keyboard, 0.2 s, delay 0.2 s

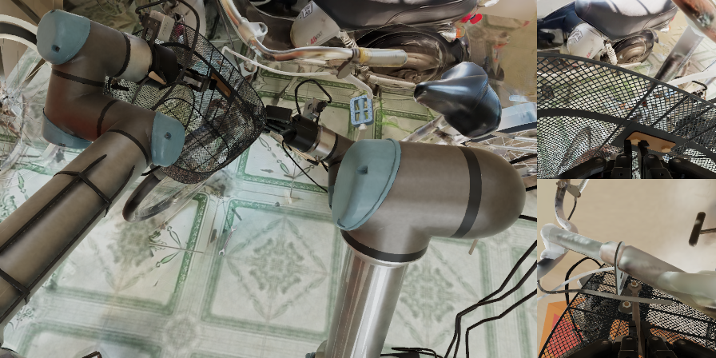R -35 665 513, -87 -47 13, -42 85 31, 8. L -114 618 542, 58 73 36, 72 -25 -65, 10. Camera 1304, 2 89 46, 100 -2 0

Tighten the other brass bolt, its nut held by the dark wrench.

R> x7 L> i7 e1 j7 x10
